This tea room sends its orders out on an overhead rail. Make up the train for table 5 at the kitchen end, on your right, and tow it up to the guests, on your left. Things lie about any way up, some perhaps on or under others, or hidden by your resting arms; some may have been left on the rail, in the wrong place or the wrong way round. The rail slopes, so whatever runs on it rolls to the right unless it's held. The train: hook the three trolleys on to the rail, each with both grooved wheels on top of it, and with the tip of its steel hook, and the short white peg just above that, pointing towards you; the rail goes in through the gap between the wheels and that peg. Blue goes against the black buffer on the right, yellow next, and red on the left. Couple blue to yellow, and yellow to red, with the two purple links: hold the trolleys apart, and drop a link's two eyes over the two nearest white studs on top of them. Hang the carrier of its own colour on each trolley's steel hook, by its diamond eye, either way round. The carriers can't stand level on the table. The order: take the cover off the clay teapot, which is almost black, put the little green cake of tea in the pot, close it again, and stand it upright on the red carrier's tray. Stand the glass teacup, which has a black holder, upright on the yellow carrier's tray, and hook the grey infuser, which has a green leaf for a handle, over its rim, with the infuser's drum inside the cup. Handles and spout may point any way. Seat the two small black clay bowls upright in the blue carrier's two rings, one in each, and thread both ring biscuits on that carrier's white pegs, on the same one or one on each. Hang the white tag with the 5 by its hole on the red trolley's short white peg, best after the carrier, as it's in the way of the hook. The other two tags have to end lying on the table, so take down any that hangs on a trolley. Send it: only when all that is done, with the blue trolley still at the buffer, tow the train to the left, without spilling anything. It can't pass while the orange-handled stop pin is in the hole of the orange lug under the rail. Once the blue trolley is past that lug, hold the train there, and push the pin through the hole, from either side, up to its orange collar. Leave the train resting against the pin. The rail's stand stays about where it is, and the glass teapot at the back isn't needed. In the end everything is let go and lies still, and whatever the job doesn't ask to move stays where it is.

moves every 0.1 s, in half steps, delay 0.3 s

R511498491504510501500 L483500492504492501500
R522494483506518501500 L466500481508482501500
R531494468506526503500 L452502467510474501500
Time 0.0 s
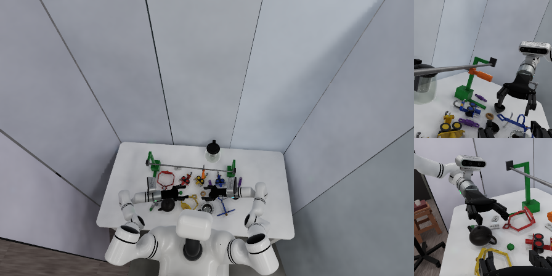C557 R505819356409540512520518596058e561765300 L481814357596521520526472408059e425771301

R537494465508532501500 L444504462512468500500
R522498473504522503500e509524404 L465504475506480499500
R530496474506526503500 L463502477506478501500
R548492474510534499500 L447498473514470504500e488502390
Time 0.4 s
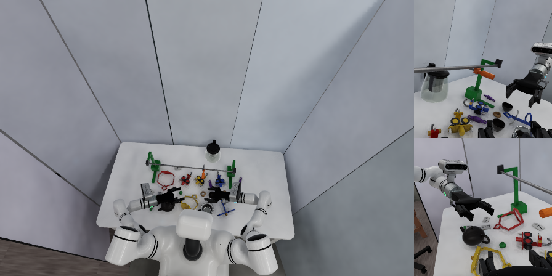C557 R510817353412539527534512594058e557771288 L473814354591521535539479410058e428774290

R553492463510540503500 L444506478512460504500
R553494463512542504500 L456506494509460505500
R553494463512542502500 L476506513509460505500
R556492461510542501500 L490506529507460505500
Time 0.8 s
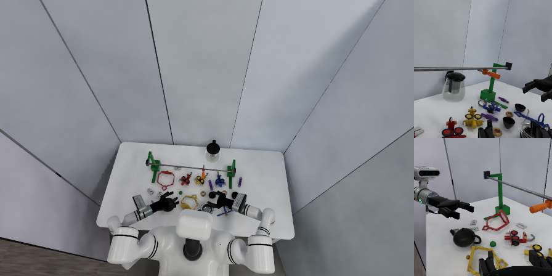C557 R518814346420535549554505584058e556773263 L463814349581518556558488419058e429775271

R555494469510540503500 L501506538505458507500
R554496475510540503500 L504504543507458507500
R547502494507540505500 L502506543505460507500
R541506511503542504500 L502508543505460507500
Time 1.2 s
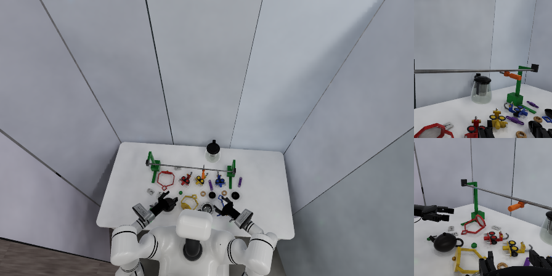C557 R528812340437528573575498566058e550768243 L462815354562517577578497438058e432771254

R536512535499542504500 L497504538505460505500
R534516549499542506500 L490506533502460502500
R533516555501542506500 L473508523486474502500
R531520555499542506500 L462506515468490498500
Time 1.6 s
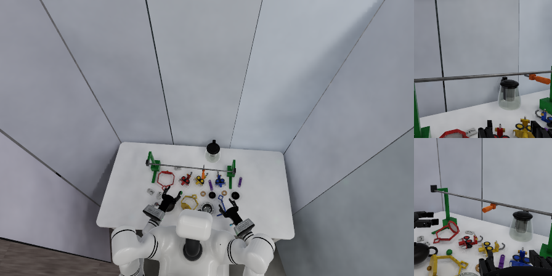C557 R536813342460523589591497542058e545764234 L463815363537514592592507462058e433768247

R534518551501540508500 L441498504463498505500e401478487
R534516547503540510500 L434498497461502507500
R540510532489526509500 L430498493461504507500
R546506518472512510500 L430496495463504507500
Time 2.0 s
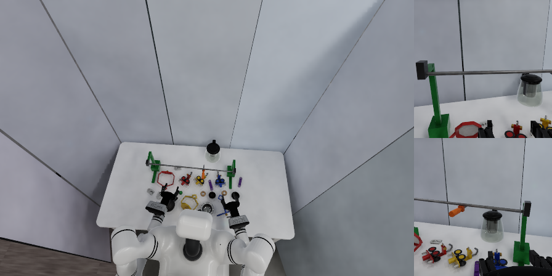C557 R541815352483521596598498517058e544763233 L457815367526527593596503472058e427766245

R556496501465500503500e588484477 L430494495461502507500
R556498487461494503500 L430494497460502509500
R557496481459494503500 L432492497462502509500
R557496479460492501500 L432492499465502507500e403394606
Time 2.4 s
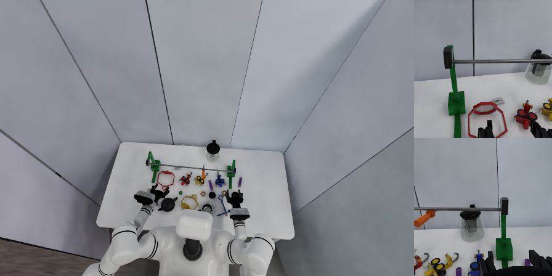C557 R550816358497531595600505502058e552763234 L443815366525553581596496472058e400758252

R561494482460492499500 L443492501471502506500e429398592
R558494486464494499500 L451494502479502509500
R537492493478494499500 L472496500487500506500
R531494494482496498500 L488498500
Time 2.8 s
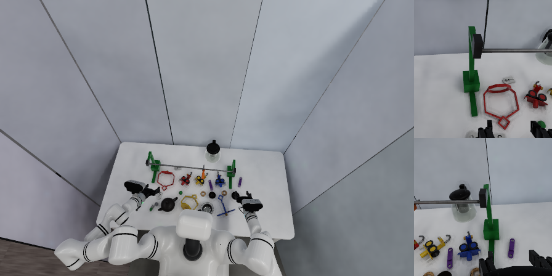C557 R563815354492560579599510502058e581755237 L429814365523575562596492473058e379741271

R529494494480498499500
R529492496482496500500
R523492497486496500500
R518496498492500499500
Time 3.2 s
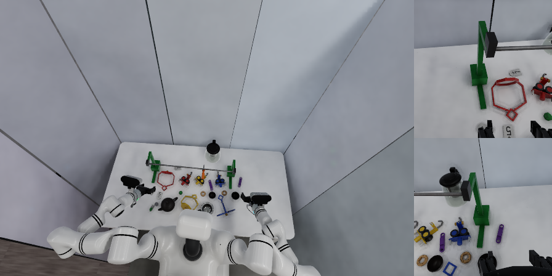C557 R570814353490571570599511503058e598747246 L426813365521579558596493474058e375733278

R514496500494500499500
R512498498492500501500
R516498498492500499500
R516498498492500499500
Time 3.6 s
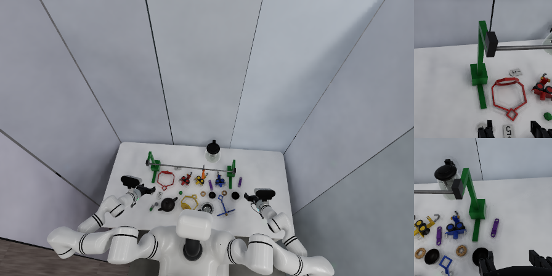C557 R573813351489577563599512503058e606738253 L426813365521579557596493474058e375733278

R514496498492500499500
R516496500494498499500
R510498501
R506498501
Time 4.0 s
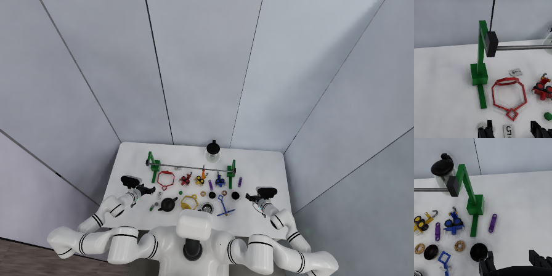C557 R576813351488581558599512503058e609734256 L426814365521579557596493474058e375733278

hold
hold
hold
R481512510498498498470
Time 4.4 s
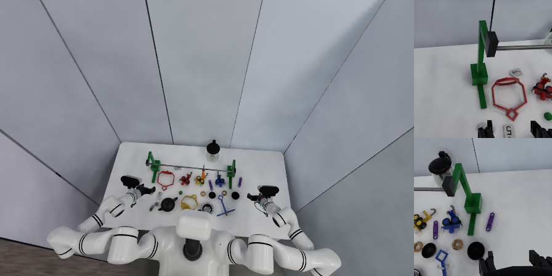C557 R577813351488582557599512503058e610732257 L426814365521579557596493474058e375733278

R461522519499498496470
R444528527498496498481
R438530530498496498500
R454522524498498498500
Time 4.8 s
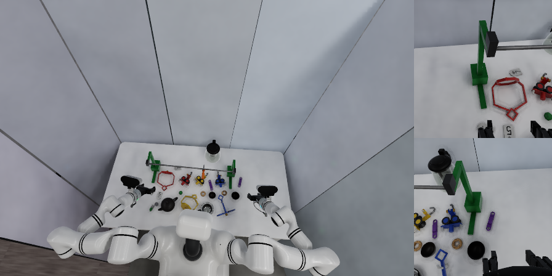C557 R576814352489582556599511503040e609735260 L426814365521579557596493474058e375733278

R450522524499496496500
R448530527499496494500
R442528527498496498500
R444528527498496498500
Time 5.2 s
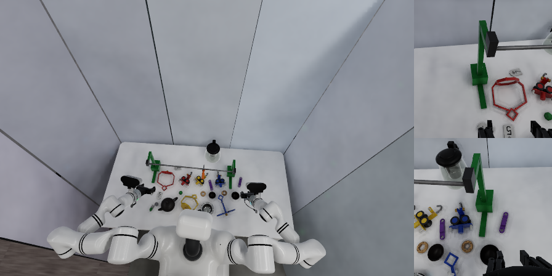C557 R566820356490583554600508505029e604746268 L426814365521579557596493474058e375733278

R442532529499496496500
R442528527499496496500
R442528527498496498500
R440532528497496496500
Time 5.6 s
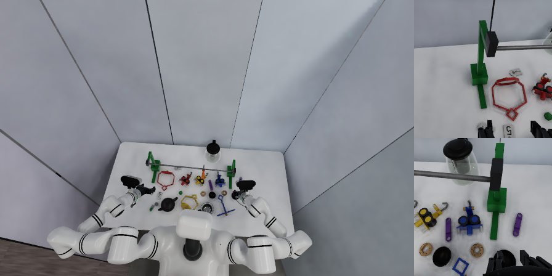C557 R555826361492585553600505508029e597754277 L426814365521579557596493474058e375733278

R444528525e455516551
R450524524498496498500
R467524524
R469520520
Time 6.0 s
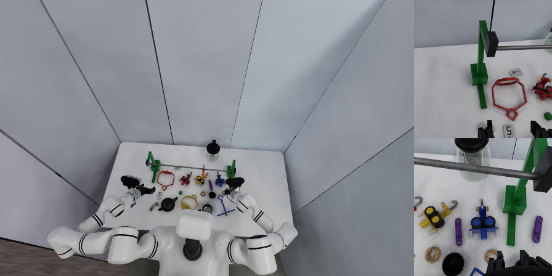C557 R543834367493586551599502510029e587760287 L426814365521579557596493474058e375733278

R474516515500498500500
R483510508
R489510509
R493512509
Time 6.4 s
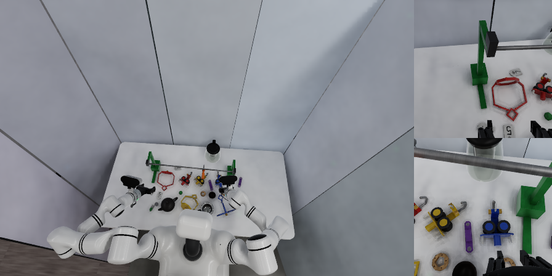C557 R538838371494586550599501512029e581761292 L426814365521579557596493474058e375733278

R493510507
R491508507500498498500
R493510507
R491508507
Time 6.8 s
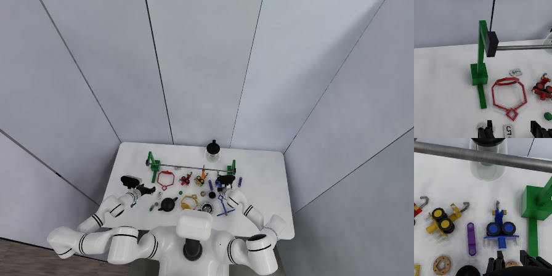C557 R536840372493586550599501512029e579762294 L426814365521579557596493474058e375733278

R493508505
R496506503
R498502502
hold
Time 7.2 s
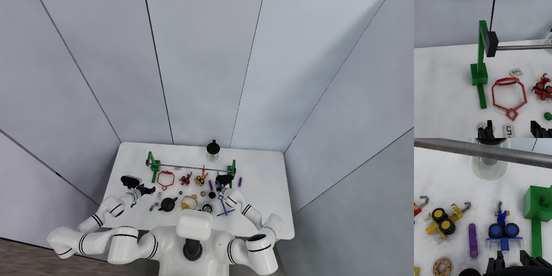C557 R535842373494587550599500512029e578762295 L426814365521579557596493474058e375733278

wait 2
R497514508
R498526514
R497516510
R495512507
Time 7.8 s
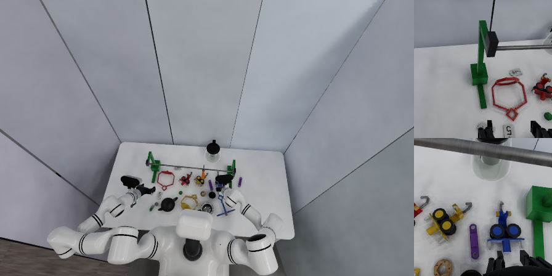C557 R535843374494587550599500513029e577763295 L426814365521579557596493474058e375733278

R497518510
R497518510
R495512509e494494517
R495510507e496492518
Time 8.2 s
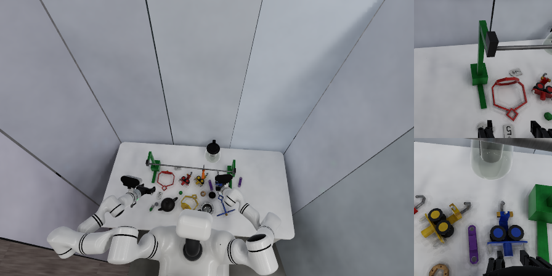C557 R535847376494587550599500513029e575763297 L426814365521579557596493474058e375733278

R501504506
R501506504
R501510506
R499510506
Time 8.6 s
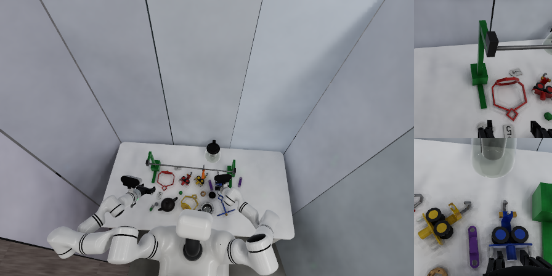C557 R534849377494587550599500513029e574762299 L426814365521579557596493474058e375733278

R496506503
R496504501498500500471
R498502502498500500471
R498500500500500500484
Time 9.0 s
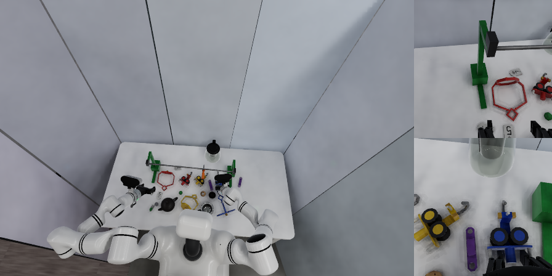C557 R534851379494586550599499513029e573762300 L426814365521579557596493474058e375733278

R500500500500500500486
R500500500500502500486
R500500500500502502486
hold
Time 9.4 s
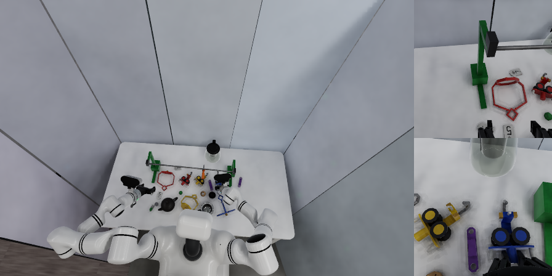C557 R534851379494587549599499513015e572762300 L426814365521579557596493474058e375733278

hold
hold
hold
R502488500
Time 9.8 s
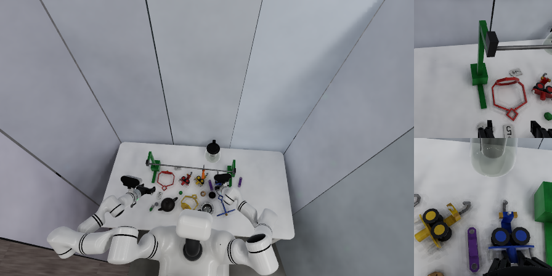C557 R534851379494587549599500513015e572762300 L426814365521579557596493474058e375733278

R500476498500498498490
R499464492503492494490
R500458486503488492490
R505458476506482487490
R506456469506476483490
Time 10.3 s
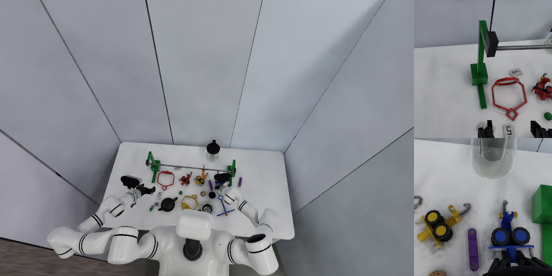C557 R533847378494587550599498515015e575761300 L426814365521579557596493474058e375733278

R505458460507472481490
R509458463509470479490
R509460463509470477490
R508456469509470477490
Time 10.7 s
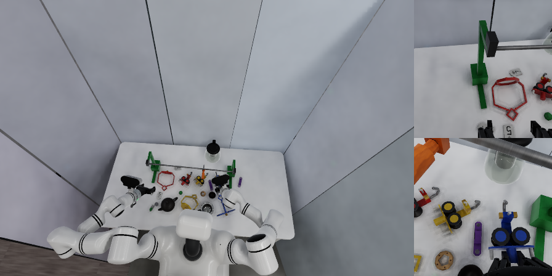C557 R533837372495585553594487531015e580759298 L426814365521579557596493474058e375733278

R505452476509470477490
R506448485509470477490
R503442496509470477490
R504438503509470475490
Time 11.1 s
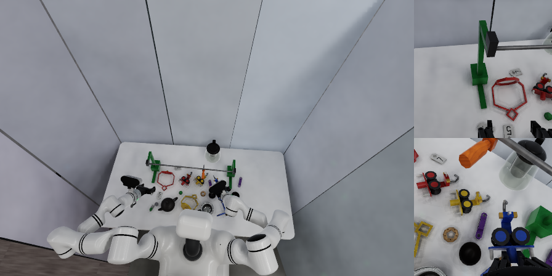C557 R534830365496583556583472548015e585756298 L426814365521579557596493474058e375733278

R503438504509470475490
R501440504509470475490
R501442508509472475490
R496442512509472475490
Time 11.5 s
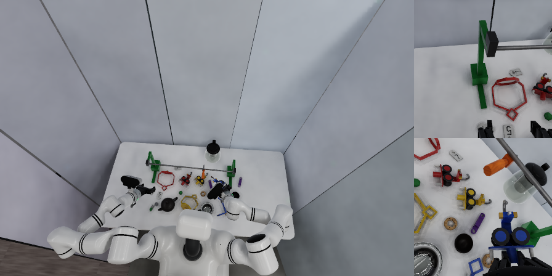C557 R534818364497580560565456562015e588750302 L426814365521579557596493474058e375733278

R496444518510470473490
R493446521508470473490
R493448523508472473490
R490446527509472475490
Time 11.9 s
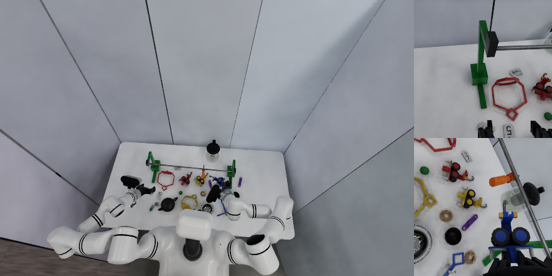C557 R534806365498576565538440571015e588741310 L426814365521579557596493474058e375733278

R488444527509472475490
R490442527510474473490
R488438527510474473490
R489436525508474473490
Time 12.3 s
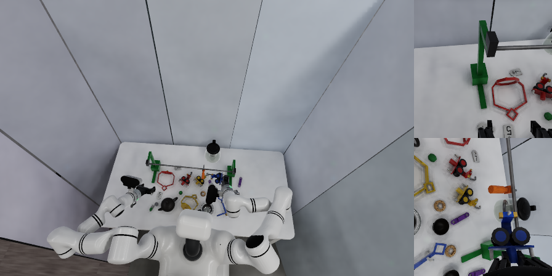C557 R533797369499574568514433573015e586733317 L426814365521579557596493474058e375733278

R488434527508474471490
R488432527510474471490
R494440527510476471490
R501448526508476471490
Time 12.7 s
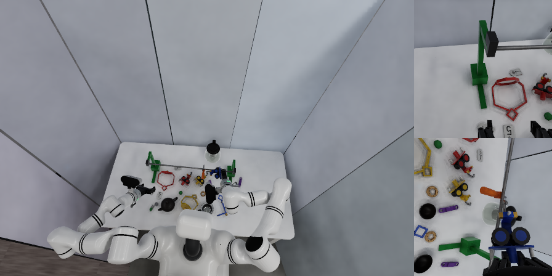C557 R531785374500570571486429569015e583722323 L426814365521579557596493474058e375733278

R508464529508476471490
R514476532508478471490
R520486533508478471490
R517488537508478471490
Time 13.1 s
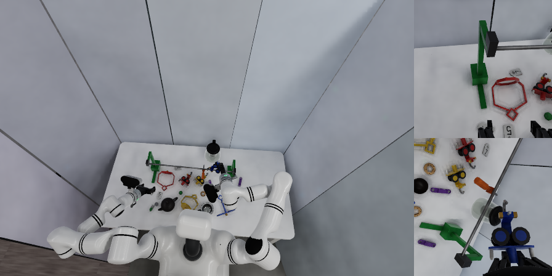C557 R530774380501565576455433559015e581710326 L426814365521579557596493474058e375733278

R519490539508480469490
R515490538508478471490
R513490538508478471490
R517490539508480469490
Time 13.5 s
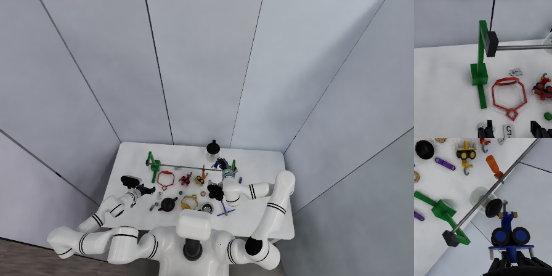C557 R534773385503562578435442548015e582706325 L426814365521579557596493474058e375733278

R514496534506480469490
R510504530506480469490
R505518523506480469490e497528506
R502532516506480469490e497546506
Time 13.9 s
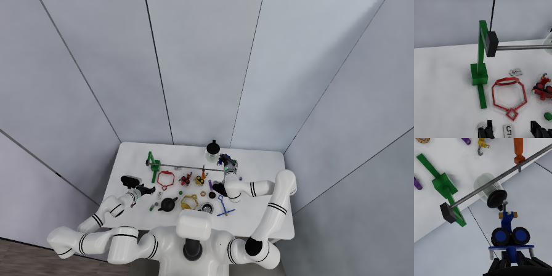C557 R537772392504558581416457534015e583703324 L426814365521579557596493474058e375733278

R503552504504482470490
R502554500504484472490
R496534499504490482490e498554500
R496528499504494488490e507558493
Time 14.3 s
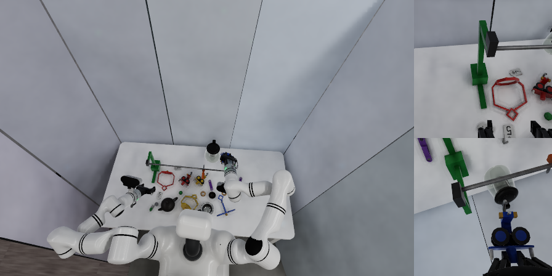C557 R539778397505553585404480518015e582709325 L426814365521579557596493474058e375733278

R500532498501496492490
R500532498499496492490
R498524500501496494490e505542491
R498514500e510542485
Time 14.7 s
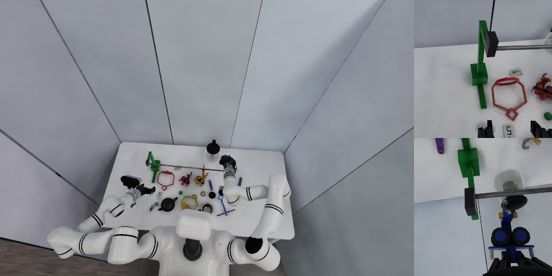C557 R539785397505551586401491511015e581718325 L426814365521579557596493474058e375733278

R502516498
R502512500
R498512500500500498490
R498514500e504532488
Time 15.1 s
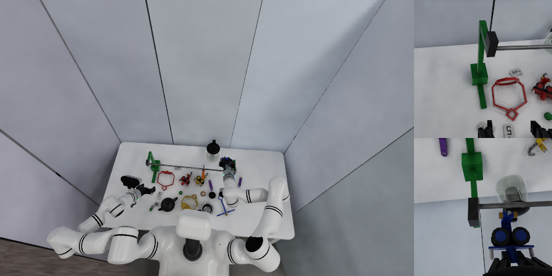C557 R539788397505550586401493509015e582724323 L426814365521579557596493474058e375733278

R500512500e506536485
R502514498
R500508500
hold
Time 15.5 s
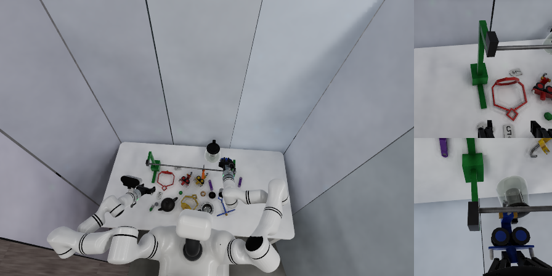C557 R538790397505550586401495509015e582727322 L426814365521579557596493474058e375733278

hold
hold
R497500490
R497500479
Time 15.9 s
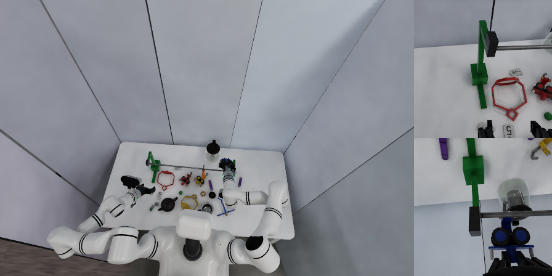C557 R539792397505550586401494510015e583730321 L426814365521579557596493474058e375733278

R496502471
R498500469
R498500467498500500490e508526483
R496500467e509530481
R499504480
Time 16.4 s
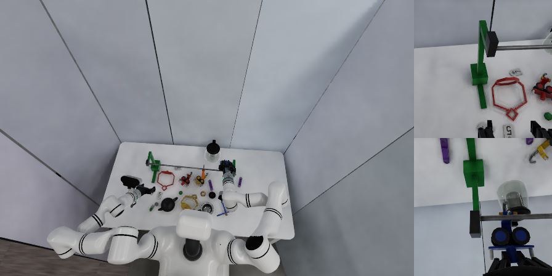C557 R538792392505550586401494509015e583732320 L426814365521579557596493474058e375733278

R498506484
R498506484
R496508485
R499510494e504520484
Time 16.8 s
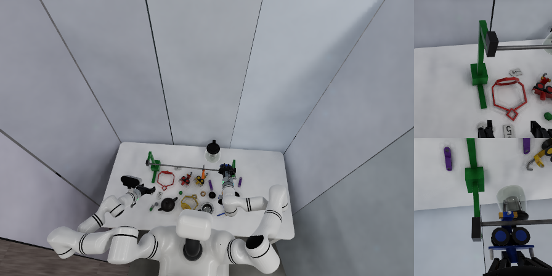C557 R538792388506551586401495510015e584735318 L426814365521579557596493474058e375733278

R501512496e506524483
R503514496
R500508498
R504504499
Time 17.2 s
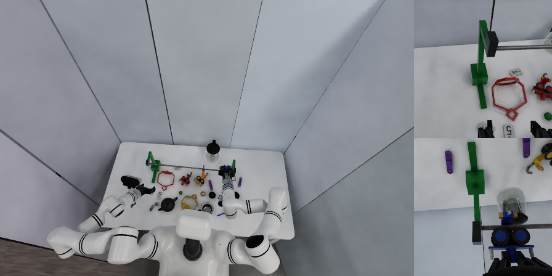C557 R538793386505551586401495509015e584738316 L426814365521579557596493474058e375733278

R508504499
R512504500e514510484
R508504499e513512481
R504502499
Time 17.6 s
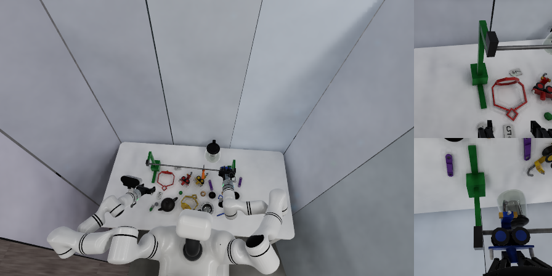C557 R538795385505551586401495509015e585740315 L426814365521579557596493474058e375733278

hold
hold
hold
hold
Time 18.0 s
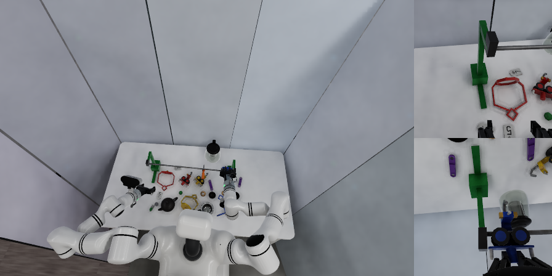C557 R540796385506551586401495510015e586741313 L426814365521579557596493474058e375733278

R500500500500498500514 L508502503499492494469
R500500500500498500509 L516506504496486487469
R501496490500500500507 L526510505492480483479
R499492480 L529510506489476478495
R496496471496498497500 L535510509489474476500
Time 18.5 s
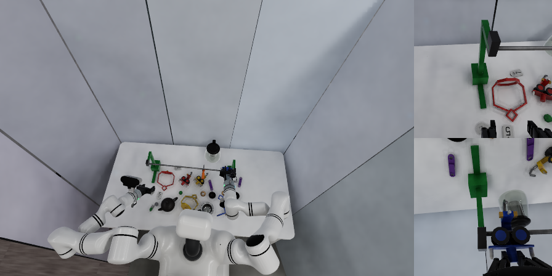C557 R539795386505551586401494509019e586741313 L426814365521579557597490478040e375735278

R493502465494496497500 L535512509489472476500
R485526460490492499500e504518482 L537512507487472478500
R481546459486488498500e507522477 L537512507487472478500
R479560463482486498500 L535510509490476481500
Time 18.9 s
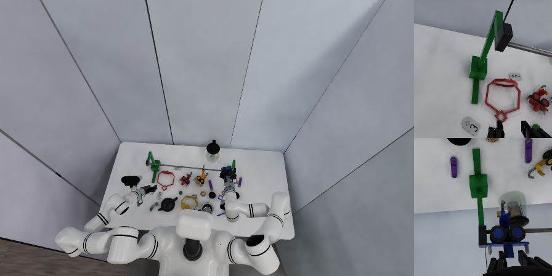C557 R539794381505552586400495508023e587741312 L432816366523580555597474497028e379742280

R478566471482486496500 L529510506492478483500
R483566476482486496500 L525508507492480485500
R481566475482486498500e504514484 L524508505492482485500
R481568477482486496500e504516482 L524508505492480485500
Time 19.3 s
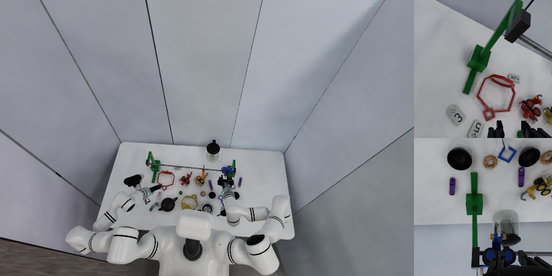C557 R535803374499560580400498500023e588744309 L439819367524581553590461518028e384750283

R479572475482486498500 L524508505490480485500
R480570483486486500500 L527508508490480485500
R485574490486486498500 L527508506490478485500
R487566494488488498500 L526508503492482487500
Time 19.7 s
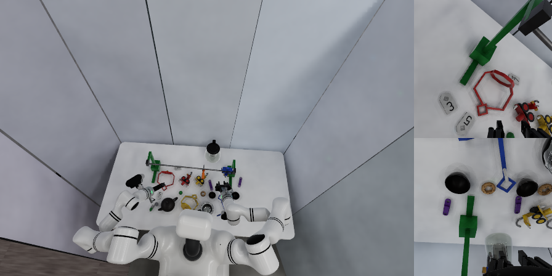C557 R531816370493569572401500490023e588746307 L443820368526582552581453534028e389756284

R487560506492492499500e489524489 L526508505492482487500
R491564519494494499500e484530486 L527510508490476485500
R494554511494498501500 L526506505492482487500
R495546520 L527508506490480485500
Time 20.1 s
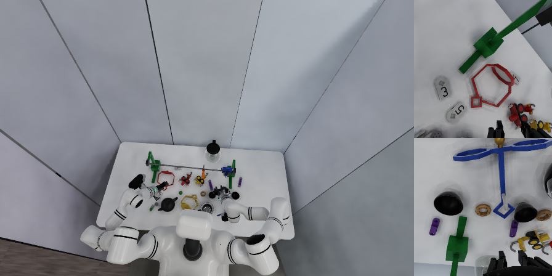C557 R528830369488575565402501481023e587747308 L448822369527582550570448549028e394760286

R498548532 L531510508487472480500
R497528520 L537512507487470480500
R491506505e498514486 L537512507487472480500
R494500501e502512484 L538512505487472480500
